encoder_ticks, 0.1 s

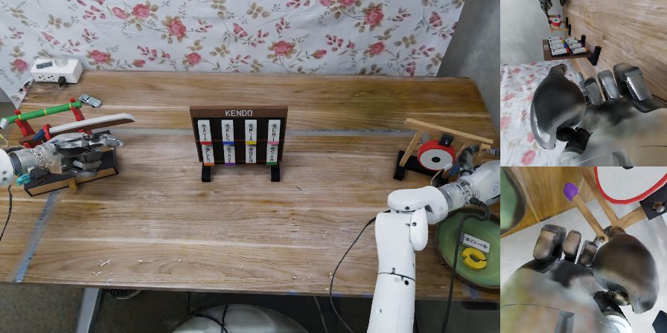R joints -52 1 15 -99 -28 -40 -43, 567 -572 178, 92 -37 -11, 37 93 -6, 17, tips 32 -145 243, 32 -171 242, 29 -143 144, 51 -138 138, 63 -148 117. L joints 42 59 14 -83 -46 28 -42, 572 268 194, -5 -100 -7, 63 2 -78, 27, tips -44 150 229, -41 187 228, -14 157 133, 6 160 130, 24 168 117. Camera 32 -28 877, 57 0 -82, -1 -100 0
1454,2061,2218,921,1733,1598,1554,17,32,-145,243,32,-171,242,29,-143,144,51,-138,138,63,-148,117,2527,2721,2209,1108,1527,2361,1568,27,-44,150,229,-41,187,228,-14,157,133,6,160,130,24,168,117

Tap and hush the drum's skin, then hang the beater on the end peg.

1454,2059,2219,922,1735,1598,1554,27,32,-145,243,32,-171,242,29,-143,144,51,-138,138,63,-148,117,2527,2721,2209,1108,1527,2361,1568,30,-44,150,229,-41,187,228,-14,157,133,6,160,130,24,168,117
